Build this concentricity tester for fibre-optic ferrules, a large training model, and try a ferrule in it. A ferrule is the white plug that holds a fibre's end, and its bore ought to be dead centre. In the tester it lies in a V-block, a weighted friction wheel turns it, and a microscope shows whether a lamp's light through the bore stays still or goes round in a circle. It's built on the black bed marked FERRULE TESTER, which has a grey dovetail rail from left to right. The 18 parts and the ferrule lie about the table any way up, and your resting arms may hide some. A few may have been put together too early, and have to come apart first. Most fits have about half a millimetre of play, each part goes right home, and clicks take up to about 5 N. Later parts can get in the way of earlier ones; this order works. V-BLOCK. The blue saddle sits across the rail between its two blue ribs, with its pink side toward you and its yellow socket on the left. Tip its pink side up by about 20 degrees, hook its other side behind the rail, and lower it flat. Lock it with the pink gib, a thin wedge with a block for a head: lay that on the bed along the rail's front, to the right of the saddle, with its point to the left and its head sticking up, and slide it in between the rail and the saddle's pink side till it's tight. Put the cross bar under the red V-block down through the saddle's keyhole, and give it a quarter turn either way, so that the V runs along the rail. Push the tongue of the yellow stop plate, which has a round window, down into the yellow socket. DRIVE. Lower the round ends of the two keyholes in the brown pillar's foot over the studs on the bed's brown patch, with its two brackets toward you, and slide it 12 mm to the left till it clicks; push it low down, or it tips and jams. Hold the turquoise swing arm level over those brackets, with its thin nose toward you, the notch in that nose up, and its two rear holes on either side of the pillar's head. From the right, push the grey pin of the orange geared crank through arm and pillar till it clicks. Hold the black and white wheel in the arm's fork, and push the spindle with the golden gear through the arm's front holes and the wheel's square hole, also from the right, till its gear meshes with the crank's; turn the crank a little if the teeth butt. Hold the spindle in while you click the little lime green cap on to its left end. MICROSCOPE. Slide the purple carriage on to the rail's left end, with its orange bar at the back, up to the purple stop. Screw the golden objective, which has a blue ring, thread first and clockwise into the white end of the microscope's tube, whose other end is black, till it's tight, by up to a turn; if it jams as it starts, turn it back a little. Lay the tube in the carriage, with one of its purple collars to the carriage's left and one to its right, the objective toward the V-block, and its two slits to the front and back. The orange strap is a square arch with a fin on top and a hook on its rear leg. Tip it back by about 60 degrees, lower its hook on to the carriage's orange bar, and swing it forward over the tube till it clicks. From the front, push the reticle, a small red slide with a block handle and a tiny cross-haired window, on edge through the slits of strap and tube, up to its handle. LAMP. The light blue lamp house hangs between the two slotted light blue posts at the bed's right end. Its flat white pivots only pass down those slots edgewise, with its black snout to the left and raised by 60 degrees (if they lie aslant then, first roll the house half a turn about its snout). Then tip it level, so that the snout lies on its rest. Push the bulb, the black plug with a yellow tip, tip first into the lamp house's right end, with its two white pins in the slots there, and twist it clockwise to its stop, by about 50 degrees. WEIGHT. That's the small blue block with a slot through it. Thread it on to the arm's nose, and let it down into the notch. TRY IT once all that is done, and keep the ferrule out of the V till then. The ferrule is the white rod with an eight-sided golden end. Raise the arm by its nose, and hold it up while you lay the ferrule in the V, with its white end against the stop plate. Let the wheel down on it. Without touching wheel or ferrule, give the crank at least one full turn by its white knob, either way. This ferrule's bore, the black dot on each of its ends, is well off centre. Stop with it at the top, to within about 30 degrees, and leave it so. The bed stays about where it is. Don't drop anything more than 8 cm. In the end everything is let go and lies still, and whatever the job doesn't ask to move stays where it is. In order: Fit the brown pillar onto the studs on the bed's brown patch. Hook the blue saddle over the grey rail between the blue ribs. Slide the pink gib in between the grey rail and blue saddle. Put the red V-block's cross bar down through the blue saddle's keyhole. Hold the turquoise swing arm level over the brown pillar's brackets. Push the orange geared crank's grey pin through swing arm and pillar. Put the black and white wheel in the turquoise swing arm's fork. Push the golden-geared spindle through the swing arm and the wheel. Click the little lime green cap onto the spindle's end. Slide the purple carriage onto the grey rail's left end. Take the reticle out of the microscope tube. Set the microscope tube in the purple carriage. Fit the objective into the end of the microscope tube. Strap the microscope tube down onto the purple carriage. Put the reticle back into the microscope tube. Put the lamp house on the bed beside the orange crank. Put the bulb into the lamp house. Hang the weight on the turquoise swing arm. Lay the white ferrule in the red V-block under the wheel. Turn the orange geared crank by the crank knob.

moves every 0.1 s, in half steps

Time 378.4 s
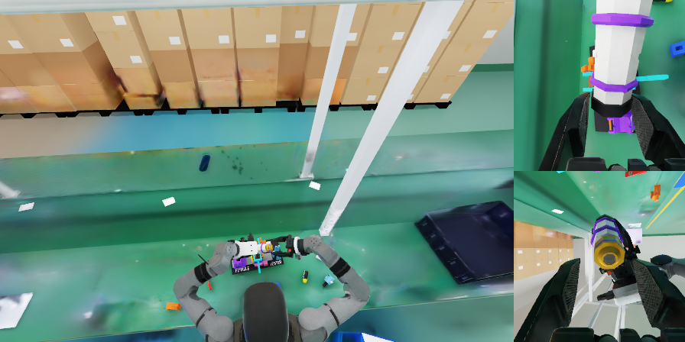C549 R515716333412546513484498401048e583696290 L496729336550579535510535407036e441702293

R484510500
R489506499
R490506497
R488506498
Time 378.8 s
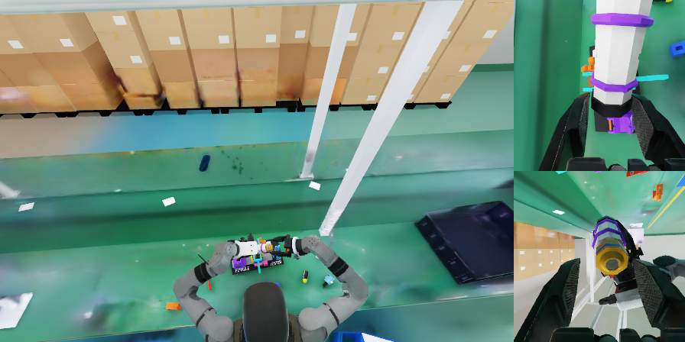C549 R514717334412546514483498402048e582697291 L496729336550579535510535407036e441702293

R483508498e494492506
R486508497e495490504
R491508495498498499460
R497508496497500501460
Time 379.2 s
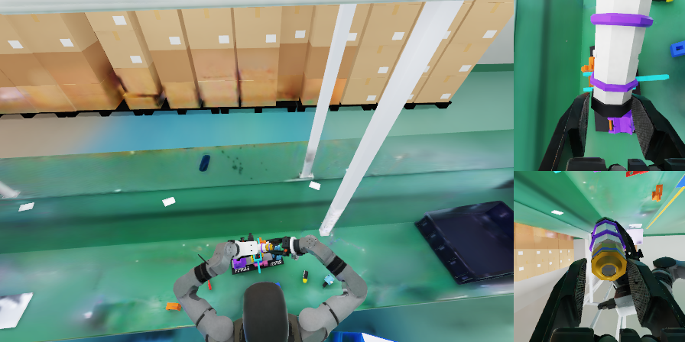C549 R512718334412546513484497401032e581696292 L495729336550579535510535407036e440702293

R497502496500500500466
R498502499500500500472
R498502499500500500472
R500502500498500499472
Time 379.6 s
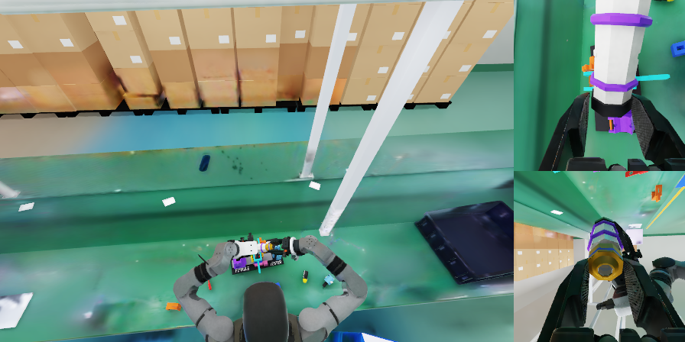C549 R512718333412546513484498401029e581696292 L495729336550579536511535407036e440702293

hold
hold
hold
hold
R500500500472514505490 L500498500
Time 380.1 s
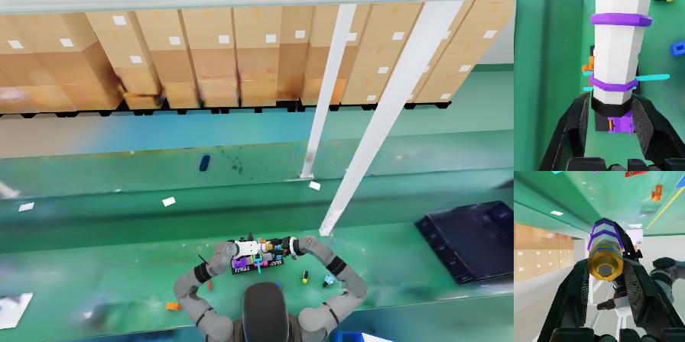C549 R512718334413547513483496402029e581695292 L495729336550579535511535407036e440702293

R498500499447528510490
R498500499427538513490 L502496501
R499500497423540513490
R499500497421540512490
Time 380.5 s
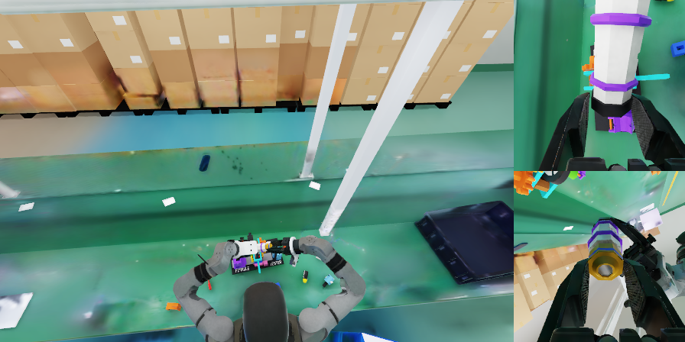C549 R512718334413546514464458417029e580695294 L495729336550579535511535407036e440702293

R499500497420540514490
R499500497420540514490
R499500497420540514490 L504498500
R498500499420540514490
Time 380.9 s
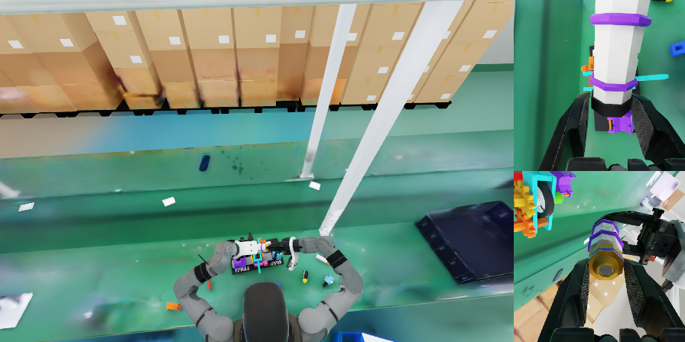C549 R512718333413547514452425455029e579694295 L495729336550579535510534407036e441702293

R498500499419540515490
R498498499419542515490
R498500499419542515490
R498500499419542515490
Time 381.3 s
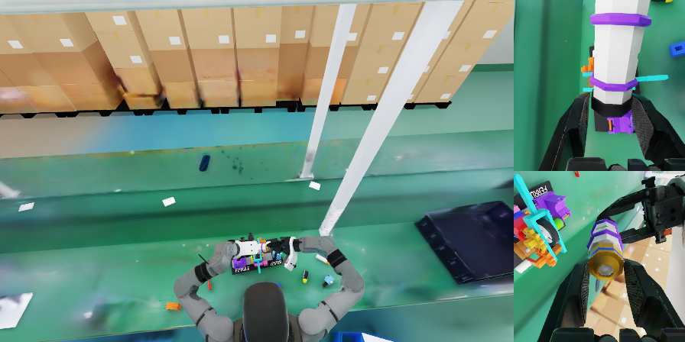C549 R512718333413548514452412505029e579693295 L496729336550579535510535407036e441702293

R497500501419542515490 L500498500
R497500501417544515490
R497500501417544515490
R497500501417544515490
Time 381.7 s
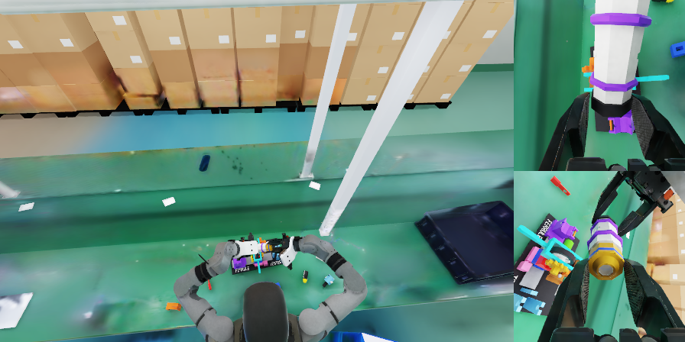C549 R512718334413548514467424555029e580692293 L496729336550579535510535407036e441702293

R498500499418542513490
R498500499420542514490 L501500498
R498500499420542514490
R498500499420542514490
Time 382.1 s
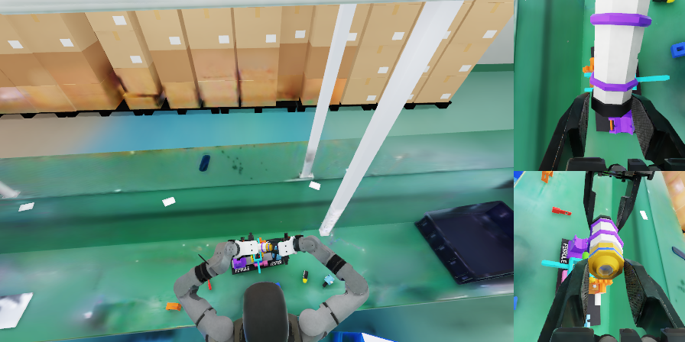C549 R512718334413548513490456589029e581690292 L496728336550579536510535407036e441702293

R498500499420542514490 L503502499
R498500499420542514490
R498500499420544514490
R498498499420544514490 L501500498
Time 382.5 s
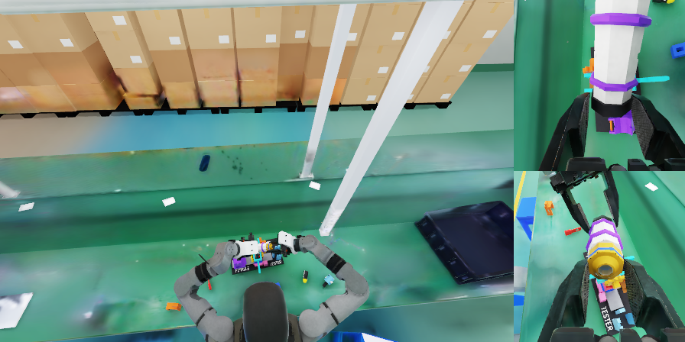C549 R512718333413548513516502599029e580689292 L496728336550579536510535407036e441702293

R497498501420542514490
R499498502448528508490
R499498502475514505490
R499498502495504502490
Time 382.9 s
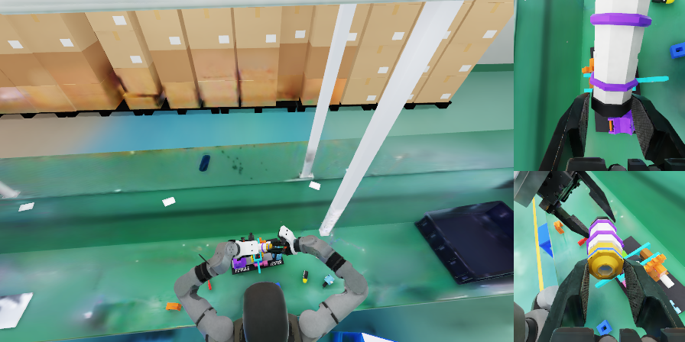C549 R512718333413548512529531591029e579688293 L496728336550579535510535407036e441702293

R499498502
R498498504
R498498504
R498498504
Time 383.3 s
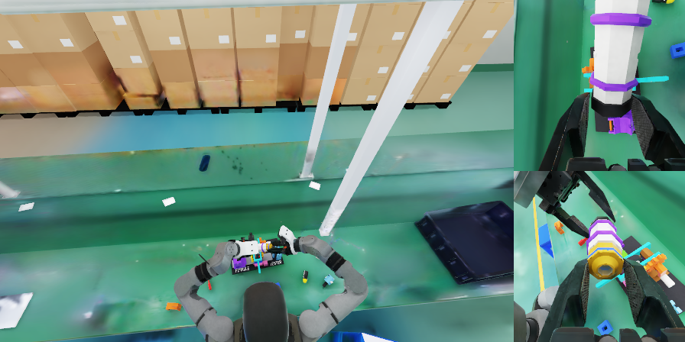C549 R512718333413548512529531590029e579688293 L496728336550579535511535407036e441702293

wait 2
R500500500 L499500502
L499498502
R500500500500500500520
R501500498500500500520
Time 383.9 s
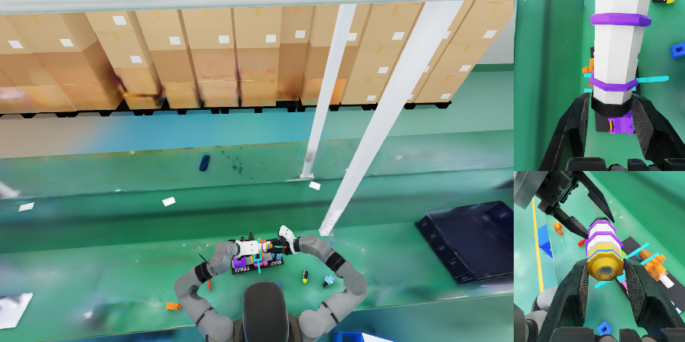C549 R512718334413547513531530590038e579688293 L496728336550579535510535407036e441701293

R501502498500500500518
R500502496 L496500503
R502502496 L496500503
L496500503
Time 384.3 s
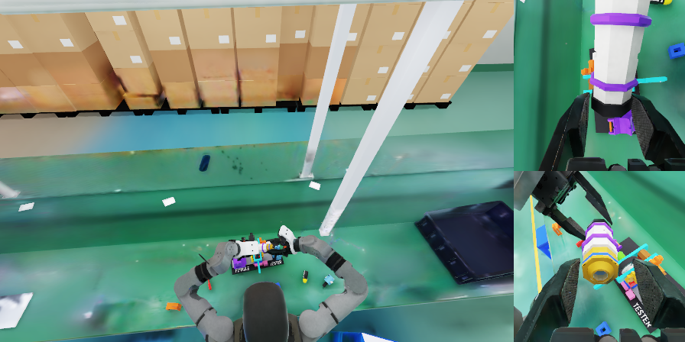C549 R512718334413547514531530590048e579688293 L497728335551579535509535407036e441701293

L496500503
R501502498538478493500
R500502500577458487500
R501500503610444482500
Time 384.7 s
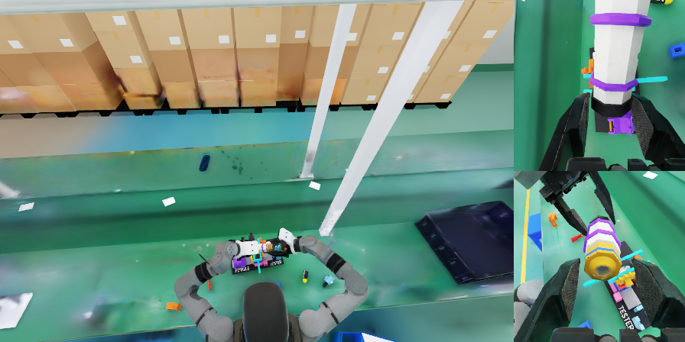C549 R512719334413547513518506598048e580689292 L496728336550579535510535407036e441701293

R497496501619438482500
R498494499621436481500
R497494496621436481500
R497496496620436483500
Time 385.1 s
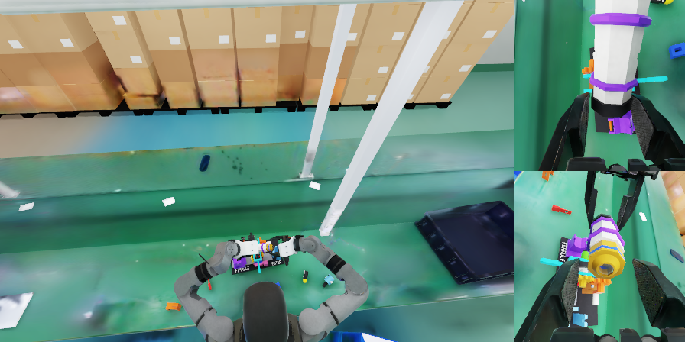C549 R512719334413548513480442579048e581692292 L496728336550579535510535407036e441701293

R497496496619436482500
R497498496619436482500
R499498497617438481500
R502502496617438481500
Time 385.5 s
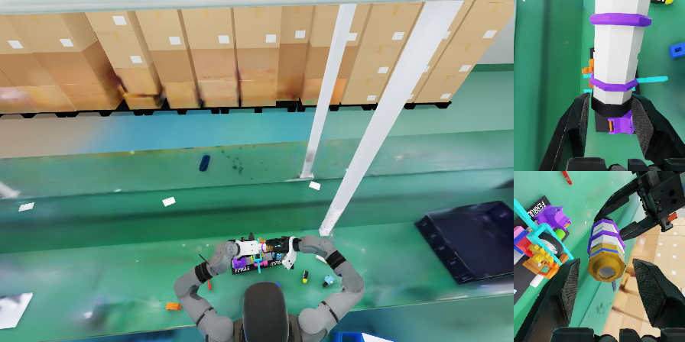C549 R512718334413546514455412512048e579695295 L496728336550579535510535407036e441701293

R504502497615438480500
R504504497615438480500
R504502500615440480500e501526503
R504502502618440479500e506526497
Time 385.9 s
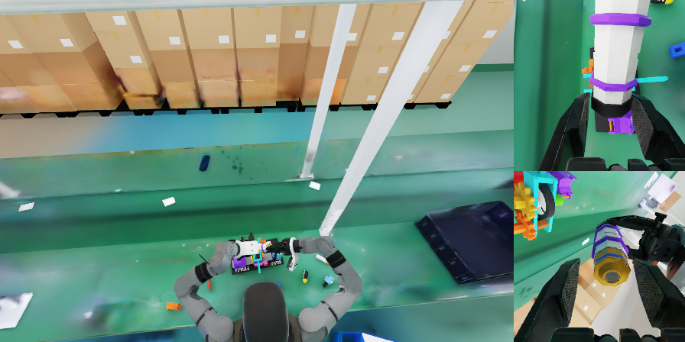C549 R512720333412546512456433441048e579697296 L496728336550579535510535407036e441701293

R501494503621440481500
R501488507585460486500
R500492504544480494500
R499494502513494498500
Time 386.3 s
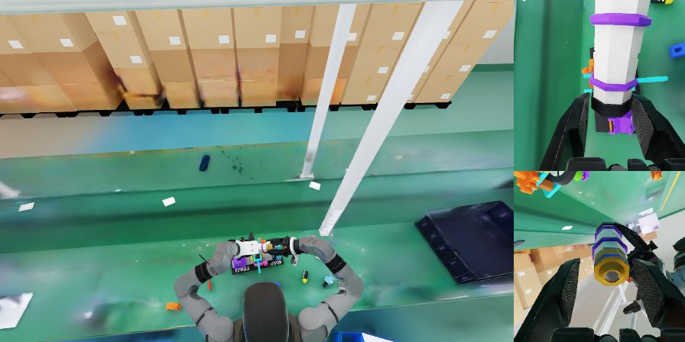C549 R512719334413547514469468411048e580699295 L496728336550579535510535407036e441701293

R498496499
hold
hold
hold
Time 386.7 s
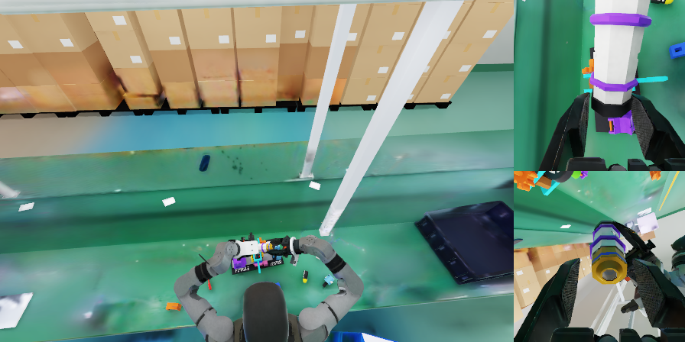C549 R512719334412546513470468410048e580699295 L496728336550579535510535407036e441701293

hold
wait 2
R496496498505496503500
R494492499510490503500
R496492500508492502500
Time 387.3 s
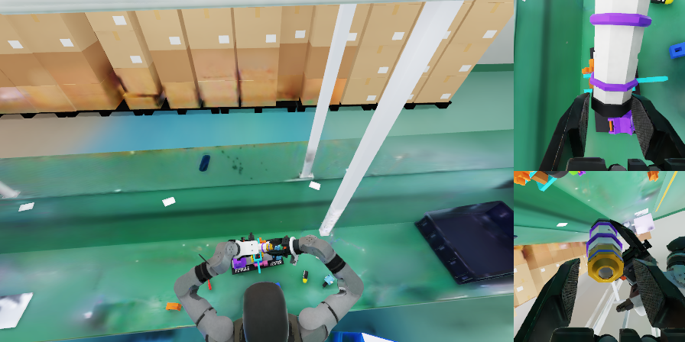C549 R511718333412545511473471408048e580699295 L496728336550579535510535407036e441701293

hold
R499500502502500501460
R499500502500502500460
R499500502500500500465
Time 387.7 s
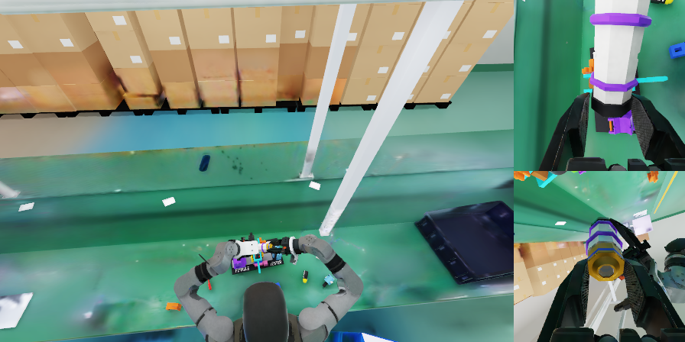C549 R511717333412545511474473407029e580699295 L496728336550579535510535407036e441701293

R499502502500500500472
R500502500500500500472
R500500500499500502472
hold
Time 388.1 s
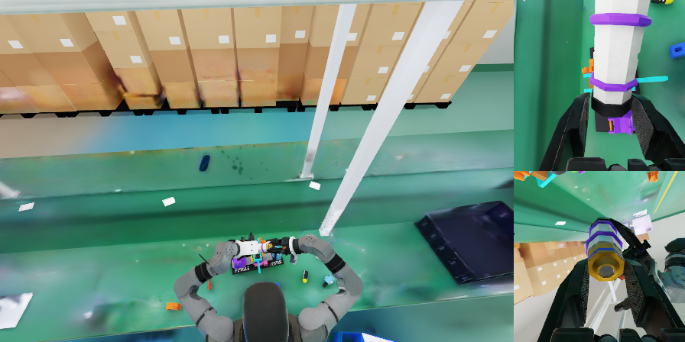C549 R511717333412545511474473407029e580700295 L496728336550579535510535407036e441701293

hold
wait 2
R500500500473514504490
R500500500446528507490
R499502497425536509490
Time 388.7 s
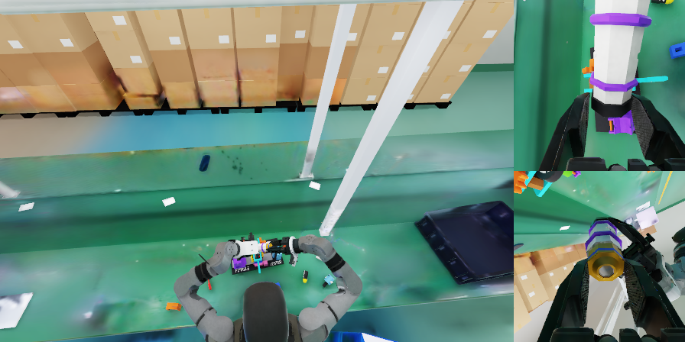C549 R511717334411545512467456417029e579699296 L496728336550579535510535407036e441701293

R500500496420538509490 L503500499
R500500496420538509490
R500500496419538511490
R500500496418538513490
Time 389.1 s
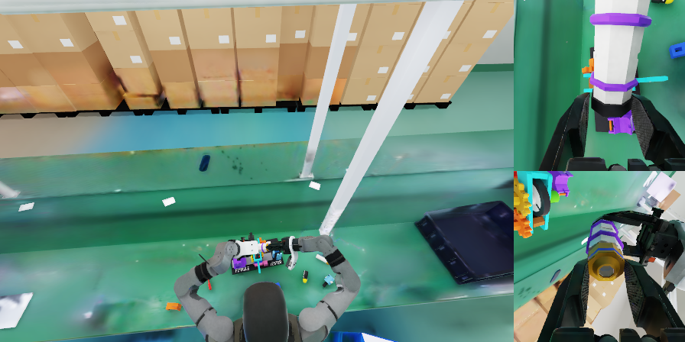C549 R511718334412546513454424454029e578698297 L496728336550579535510535407036e441701293

R500500496416540512490
R500500496416540512490 L502498501
R498498495416540512490
R500500500500500500490 L500500500500500500490
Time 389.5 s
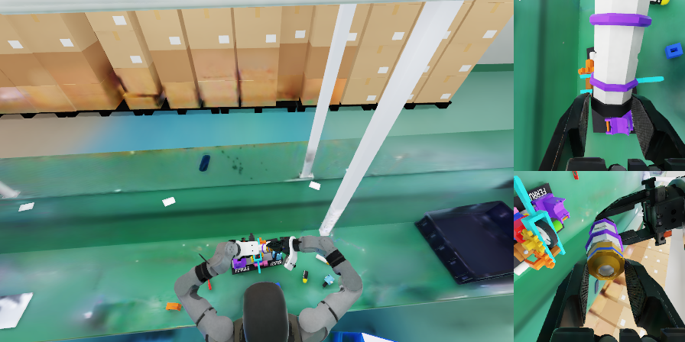C549 R512718333413547513453412500030e579696296 L497728335550580533509533406036e441701293

R500500500500500500490 L500500500
R501500498505496498490
R501502494488502501490 L501502494
R501502494
